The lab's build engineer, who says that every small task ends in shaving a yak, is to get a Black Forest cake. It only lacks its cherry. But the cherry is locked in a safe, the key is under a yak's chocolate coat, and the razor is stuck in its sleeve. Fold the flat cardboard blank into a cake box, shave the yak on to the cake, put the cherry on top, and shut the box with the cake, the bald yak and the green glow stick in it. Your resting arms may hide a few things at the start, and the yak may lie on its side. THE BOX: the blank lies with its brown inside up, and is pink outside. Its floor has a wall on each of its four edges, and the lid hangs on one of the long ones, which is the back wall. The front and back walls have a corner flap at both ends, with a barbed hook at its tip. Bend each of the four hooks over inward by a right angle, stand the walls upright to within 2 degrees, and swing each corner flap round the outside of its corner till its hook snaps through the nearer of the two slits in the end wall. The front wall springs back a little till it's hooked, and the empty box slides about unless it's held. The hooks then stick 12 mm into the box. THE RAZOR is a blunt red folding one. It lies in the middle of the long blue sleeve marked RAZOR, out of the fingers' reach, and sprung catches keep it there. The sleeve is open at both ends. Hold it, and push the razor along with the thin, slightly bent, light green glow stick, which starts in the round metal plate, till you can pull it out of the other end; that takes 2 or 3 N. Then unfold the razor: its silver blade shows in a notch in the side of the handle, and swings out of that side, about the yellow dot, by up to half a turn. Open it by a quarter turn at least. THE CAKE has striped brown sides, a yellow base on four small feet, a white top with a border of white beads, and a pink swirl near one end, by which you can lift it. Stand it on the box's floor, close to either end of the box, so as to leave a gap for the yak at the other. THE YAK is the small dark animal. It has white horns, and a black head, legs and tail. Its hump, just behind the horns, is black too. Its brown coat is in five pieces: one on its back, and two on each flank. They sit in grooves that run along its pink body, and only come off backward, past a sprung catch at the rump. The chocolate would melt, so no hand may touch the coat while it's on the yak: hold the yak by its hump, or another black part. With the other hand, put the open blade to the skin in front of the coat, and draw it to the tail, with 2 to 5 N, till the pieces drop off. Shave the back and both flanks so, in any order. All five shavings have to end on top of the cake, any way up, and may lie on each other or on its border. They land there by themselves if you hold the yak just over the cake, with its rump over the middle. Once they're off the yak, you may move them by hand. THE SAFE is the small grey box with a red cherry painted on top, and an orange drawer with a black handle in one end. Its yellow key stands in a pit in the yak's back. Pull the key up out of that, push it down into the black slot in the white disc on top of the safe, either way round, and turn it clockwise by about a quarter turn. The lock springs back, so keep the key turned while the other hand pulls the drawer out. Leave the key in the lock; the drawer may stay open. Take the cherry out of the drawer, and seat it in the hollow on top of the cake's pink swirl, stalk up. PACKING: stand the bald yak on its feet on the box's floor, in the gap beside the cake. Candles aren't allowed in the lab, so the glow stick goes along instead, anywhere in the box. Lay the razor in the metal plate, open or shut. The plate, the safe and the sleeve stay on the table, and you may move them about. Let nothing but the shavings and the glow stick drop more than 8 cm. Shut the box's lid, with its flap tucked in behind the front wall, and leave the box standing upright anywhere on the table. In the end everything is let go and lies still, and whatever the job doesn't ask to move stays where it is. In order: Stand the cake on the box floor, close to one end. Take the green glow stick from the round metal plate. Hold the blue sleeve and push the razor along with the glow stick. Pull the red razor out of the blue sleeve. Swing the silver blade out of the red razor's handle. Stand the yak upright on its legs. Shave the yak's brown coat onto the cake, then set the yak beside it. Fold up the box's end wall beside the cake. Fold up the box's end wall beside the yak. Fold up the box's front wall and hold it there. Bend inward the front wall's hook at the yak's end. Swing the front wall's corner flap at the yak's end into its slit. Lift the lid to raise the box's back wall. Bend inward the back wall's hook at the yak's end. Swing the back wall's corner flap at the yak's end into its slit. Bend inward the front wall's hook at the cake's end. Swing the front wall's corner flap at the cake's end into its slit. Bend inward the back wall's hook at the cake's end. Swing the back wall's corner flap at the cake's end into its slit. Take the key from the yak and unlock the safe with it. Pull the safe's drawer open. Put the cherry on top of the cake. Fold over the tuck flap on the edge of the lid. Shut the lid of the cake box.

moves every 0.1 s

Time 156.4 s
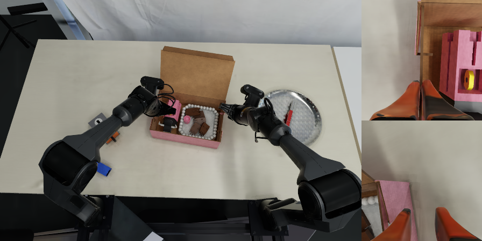C568 R545698332491590544593523471028 L471702338505596528598501481005

R514468450508465474500 L500498500500501500518
R509482456507469477500 L504477499499500499512
R507492465506475481500 L510453500499500498500
R504498480504485489500 L531463498494500499500
